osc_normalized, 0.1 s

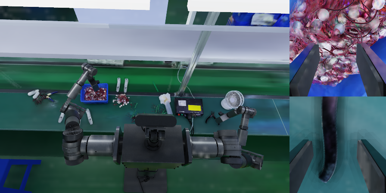R 332 -609 34, 13 6 -99, 45 -89 0, 36. L 561 467 129, 1 0 -100, -82 -58 -1, 30. Camera -174 49 1324, 49 -1 -87, 1 -100 2

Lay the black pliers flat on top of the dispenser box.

[0.001, -0.001, -0.027, 0.000, 0.000, 0.000, 0.27, 0.000, 0.000, 0.000, 0.000, 0.000, 0.000, 0.25]
